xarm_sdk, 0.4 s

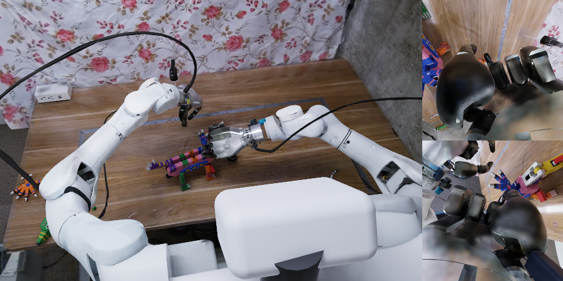R 492 25 178, 58 34 -74, 26 -94 -23, 3, tips 5 -165 232, 6 -175 234, 9 -149 145, 31 -152 139, 49 -153 126. L 628 82 162, 4 21 -98, 87 -49 -7, 22, tips -31 156 224, -31 187 222, -17 158 128, 3 162 122, 21 171 111. Camera -174 120 1060, 61 -9 -78, -15 -99 0
right.set_servo_cartesian([491.8, 25.1, 177.6, -162.9, -39.2, 4.7])
right.set_gripper_position(28)
right.move_thumb(5.5, -164.6, 232.5)
right.move_index(5.6, -174.8, 233.7)
right.move_middle(9.1, -149.4, 144.8)
right.move_ring(30.7, -152.3, 138.6)
right.move_little(49.4, -152.8, 126.1)
left.set_servo_cartesian([627.6, 82.4, 161.7, -175.8, -11.5, 59.4])
left.set_gripper_position(195)
left.move_thumb(-31.1, 155.7, 224.4)
left.move_index(-30.7, 187.3, 222.2)
left.move_middle(-17.0, 158.5, 127.7)
left.move_ring(3.2, 162.2, 121.9)
left.move_little(20.6, 171.1, 110.9)

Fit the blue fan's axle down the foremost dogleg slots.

right.set_servo_cartesian([488.2, 32.5, 177.9, -170.6, -40.2, 9.8])
right.set_gripper_position(0)
right.move_thumb(5.3, -163.9, 232.9)
left.set_servo_cartesian([627.6, 82.4, 161.7, -175.8, -11.5, 59.5])
left.set_gripper_position(194)
left.move_thumb(-31.2, 155.6, 224.4)
left.move_index(-30.8, 187.4, 222.3)
left.move_ring(3.2, 162.1, 122.0)
